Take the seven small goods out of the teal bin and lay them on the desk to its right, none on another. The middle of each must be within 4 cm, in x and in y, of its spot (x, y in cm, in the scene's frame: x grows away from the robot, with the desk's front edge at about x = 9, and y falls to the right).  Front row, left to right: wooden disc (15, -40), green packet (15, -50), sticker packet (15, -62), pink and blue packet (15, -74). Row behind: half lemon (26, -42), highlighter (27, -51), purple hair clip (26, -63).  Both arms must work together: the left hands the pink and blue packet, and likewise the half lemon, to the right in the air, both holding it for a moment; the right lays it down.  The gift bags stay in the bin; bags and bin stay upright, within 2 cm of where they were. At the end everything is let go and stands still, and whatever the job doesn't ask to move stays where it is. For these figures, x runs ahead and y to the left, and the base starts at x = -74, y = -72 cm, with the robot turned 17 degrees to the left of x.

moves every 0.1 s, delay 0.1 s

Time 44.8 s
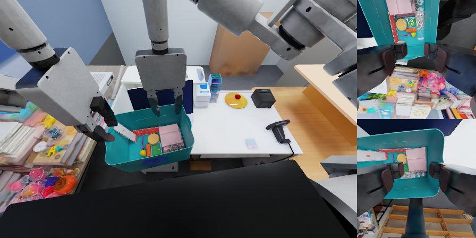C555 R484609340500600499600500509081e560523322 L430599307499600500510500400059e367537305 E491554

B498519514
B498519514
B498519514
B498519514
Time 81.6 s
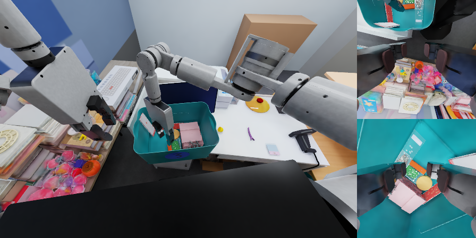C554 R483661325507599485431516571068e554560323 L433600307500600500510500400061e365533298 E491554

R508526493500500500481
R508526493500500500474
R508526493500500501476
R506523495
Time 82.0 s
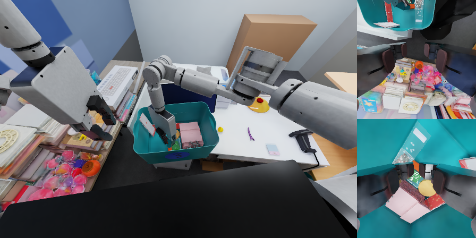C554 R486672322506599485431515570022e558567325 L433600307500600500510500400061e365533298 E491554

R505520497
R502515499
R501510500
R499506501
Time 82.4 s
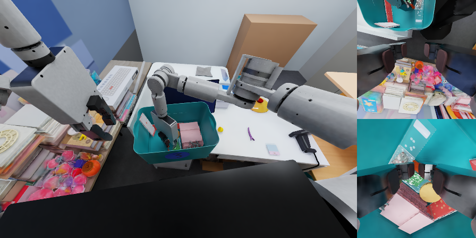C554 R487680321506599485431515570022e561572326 L433600307500600500510500400061e365533298 E491554

R497504501
R496502502
R495501502
R493501503
